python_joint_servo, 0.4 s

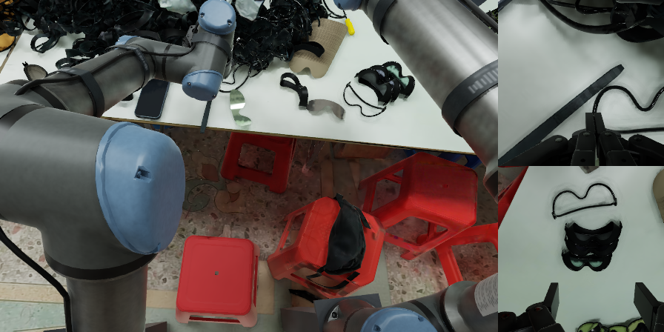R joints -83 -104 -85 -74 69 -112, 642 -464 286, 15 -35 -92, 89 45 -3, 70. L joints -107 -130 -82 -46 96 -56, 694 -27 53, 24 3 -97, 60 -79 12, 2. Camera 98 -20 776, 41 -10 -91, -10 -99 6
right.servo_j([-1.457, -1.816, -1.487, -1.297, 1.197, -1.962])
right.gripper.move(0.070)
left.servo_j([-1.876, -2.269, -1.426, -0.801, 1.677, -0.970])
left.gripper.move(0.002)

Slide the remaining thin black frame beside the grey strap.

left.servo_j([-1.850, -2.245, -1.475, -0.764, 1.650, -0.865])
left.gripper.move(0.000)
